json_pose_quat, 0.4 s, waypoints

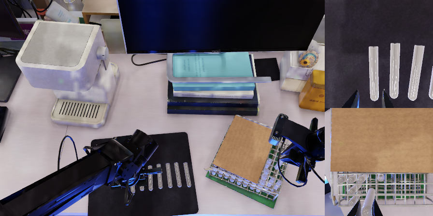R 326 -266 151, 17 40 -90, 91 -42 -2, 10. L 303 123 53, 24 6 -97, 15 -99 -2, 21. Camera 3 -1 866, 54 4 -84, 2 -100 -4
{"right": {"position": [0.326, -0.266, 0.151], "rotation": [0.129, -0.821, -0.524, -0.184], "gripper": 0.010}, "left": {"position": [0.303, 0.123, 0.053], "rotation": [0.021, -0.990, -0.072, -0.123], "gripper": 0.021}}

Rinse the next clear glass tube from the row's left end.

{"right": {"position": [0.326, -0.264, 0.144], "rotation": [0.132, -0.823, -0.521, -0.185], "gripper": 0.004}}
